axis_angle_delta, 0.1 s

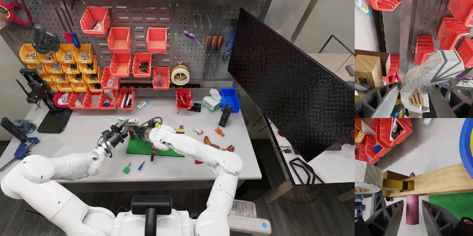R 506 147 164, 52 58 -62, -3 -72 -70, 24. L 536 188 214, 85 -52 7, 0 14 99, 34. Camera -81 -61 1046, 62 -2 -78, 0 -100 3

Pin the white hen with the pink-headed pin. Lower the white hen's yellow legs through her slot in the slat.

right gripper: 2.4
left position: 0.0 0.0 0.0; gripper: 4.7
